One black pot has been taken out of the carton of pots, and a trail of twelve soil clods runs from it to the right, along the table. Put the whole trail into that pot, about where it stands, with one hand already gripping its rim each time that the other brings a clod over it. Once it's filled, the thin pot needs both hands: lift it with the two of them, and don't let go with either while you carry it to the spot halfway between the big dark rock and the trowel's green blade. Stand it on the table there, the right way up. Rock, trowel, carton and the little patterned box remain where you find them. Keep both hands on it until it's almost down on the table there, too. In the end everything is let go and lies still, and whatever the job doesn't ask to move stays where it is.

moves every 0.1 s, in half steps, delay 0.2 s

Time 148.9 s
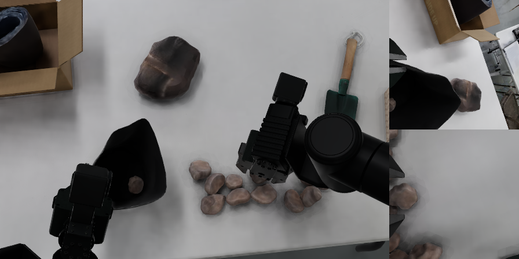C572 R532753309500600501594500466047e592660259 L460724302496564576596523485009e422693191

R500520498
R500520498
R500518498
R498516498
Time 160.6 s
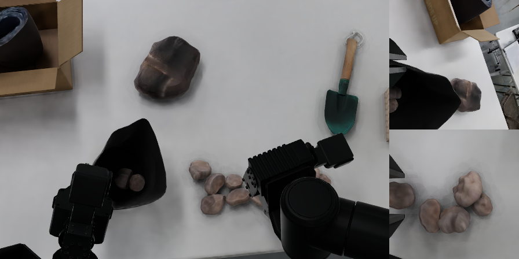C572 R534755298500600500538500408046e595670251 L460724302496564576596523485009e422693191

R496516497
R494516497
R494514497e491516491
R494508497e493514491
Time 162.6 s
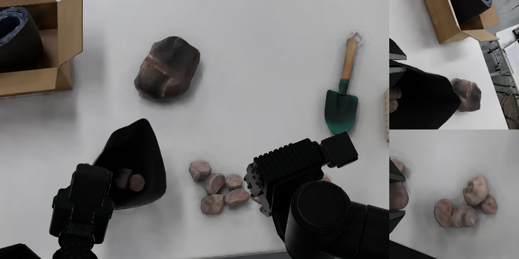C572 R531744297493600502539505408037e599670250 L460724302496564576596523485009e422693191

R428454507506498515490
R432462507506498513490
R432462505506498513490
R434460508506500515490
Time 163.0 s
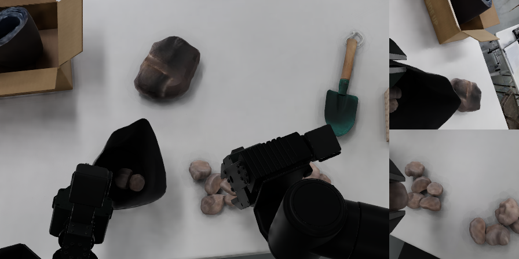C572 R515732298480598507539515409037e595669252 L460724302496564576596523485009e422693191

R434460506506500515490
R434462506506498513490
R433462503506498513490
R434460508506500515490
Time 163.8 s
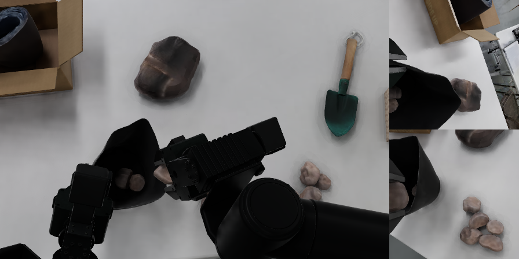C572 R490719300462591514536529411037e582671254 L460724302496564576596523485009e422693191

R462552508
R466564509
R468564509
R470566509
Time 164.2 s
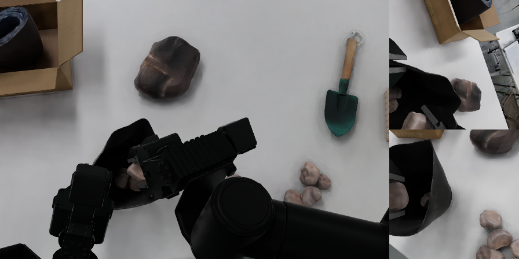C572 R480724302458589516535532412037e574675253 L460724302496564576596523485009e422693191

R472560508
R483538503
R487532504
R485532508
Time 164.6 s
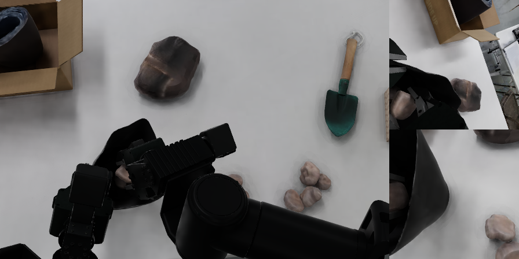C572 R474736304458590516536532412037e566677251 L460724302496564576596523485009e422693191

R485530504
R488524502
R491520503
R494516501
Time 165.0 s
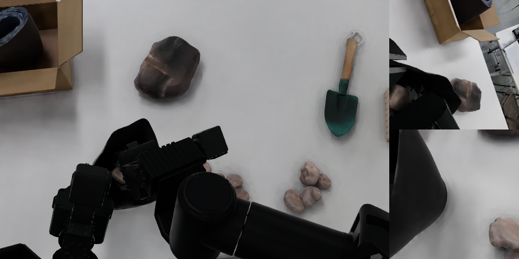C572 R471743305458590516535532412037e562677250 L460724302496564576596523485009e422693191

R493514503
R491514503
R492514501
R494512501
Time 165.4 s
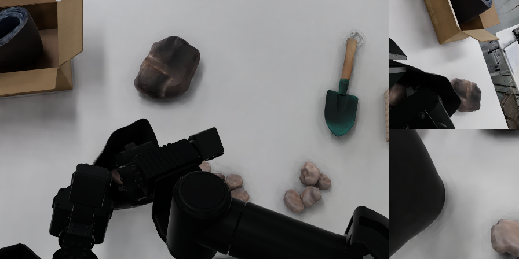C572 R470745306458590516535532412037e560677250 L460724302496564576596523485009e422693191

R498510500498500500514
R502510498498500498509 L504500499
R503510496500500498507 L506500499
R505508497e501506494 L504500499
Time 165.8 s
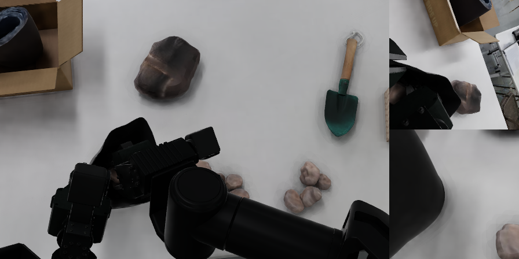C572 R468746306457589515535532412045e558676251 L460724302496564577596524486009e422693191

R505506497 L504500499
R503508496
R503506496
R504506499
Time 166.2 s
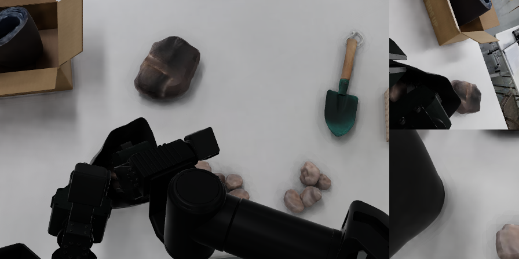C572 R468746306458589516535532412046e558676251 L460724302496564576596523486009e422693191

R504506499
R504506499
R504506499
R504506499
R504506499
R504506499
R515482494
R526458490
R536426490 L494500501
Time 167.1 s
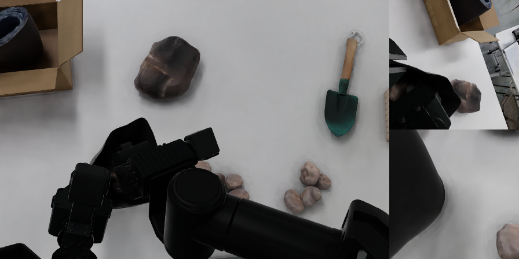C572 R469746305458590515535531412046e561675251 L461724302497565576596523485009e422693191

R544404491e560500505 L493500503
R546396493e558496505 L493500503
R543402487 L494500501
R553428496496506499509 L496500501
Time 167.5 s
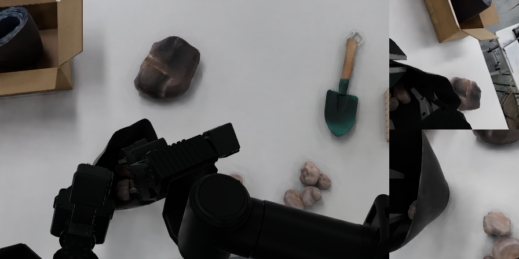C572 R478729302459590515535531412046e571674253 L461724302497565576596522485009e422693191

R562450508494512497509 L496500501
R541474507496510497507 L496500501
R537504512492516497500
R550528516485524492500
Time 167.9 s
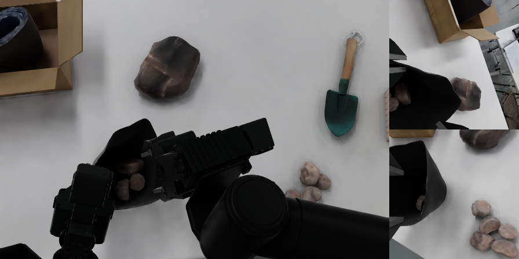C572 R488718301461591514531527409054e578672254 L461724302497565576596523485009e422693191

R551548522482528489500
R539558524483530489500
R518538513489518494500
R508536511491514494500
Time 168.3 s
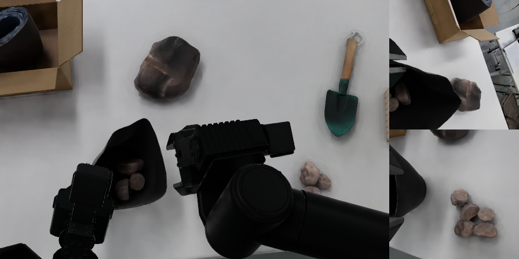C572 R496725305469594511517517403055e578672254 L461724302497565576596523485009e422693191

R509544518489518494500
R510546514489520494500
R507524509494512497500
R503518507494508497500
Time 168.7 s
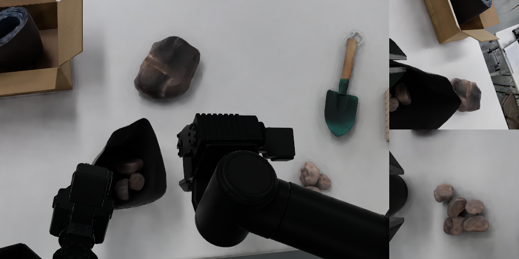C572 R499735308475597507503508400055e572674254 L460724302497565576596523485009e422693191

R504522511494510497500
R504522511494510497500e477508492
R503518509496508497500
R502518502496506499500
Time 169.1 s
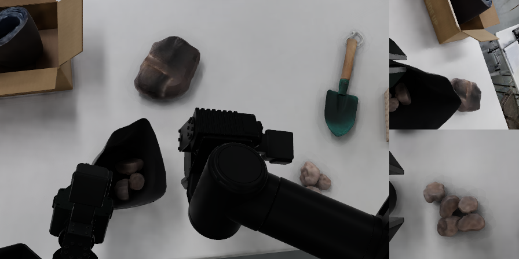C572 R500739310478597505497504400055e568674253 L460724302497565576596523485009e422693191

R501514504496506499500
R503514505496506499500
R501512504496504499500
R501510504496504499500
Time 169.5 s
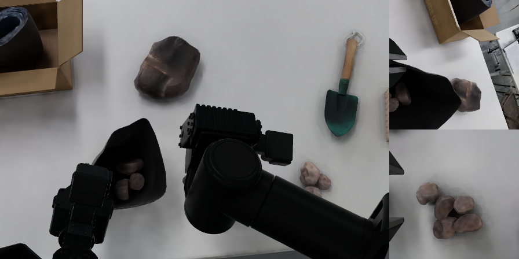C572 R501742310479598503493501400055e565675252 L460724302497565576596523485009e422693191

R499504504
R499498504
R499498504
R499498504
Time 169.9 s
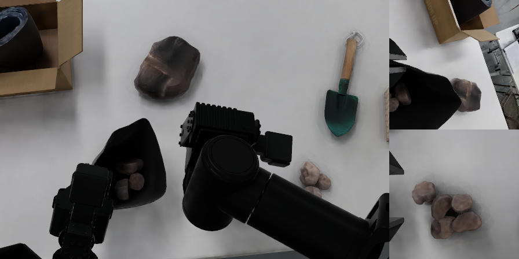C572 R501744310479598501491499400055e564675252 L460724302497565576596523485009e422693191

hold
hold
hold
hold
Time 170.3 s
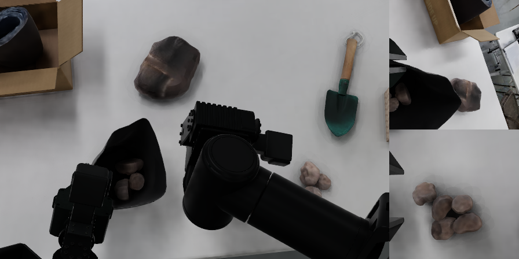C572 R501744310479598501491499400055e564675252 L460724302497565576596523485009e422693191

R510514502500506500496
R520530501500514500500
R519546497498512500500
R511546496498508500500
R505538495
R503524494498504500500
